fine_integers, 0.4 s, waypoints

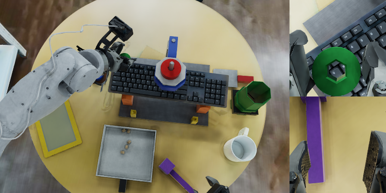R 212 -172 89, 52 64 -56, 78 -63 0, 53. L 582 141 222, 60 -38 -70, -54 -84 0, 47. Camera 221 22 918, 31 5 -95, 16 -99 0
21182,-17160,8917,-22317,-10607,-11810,5302,58157,14055,22209,26060,-7594,10904,4694

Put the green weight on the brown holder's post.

25973,-19405,11064,-22927,-9514,-12779,6061,58623,19434,18017,26491,-6894,11052,120
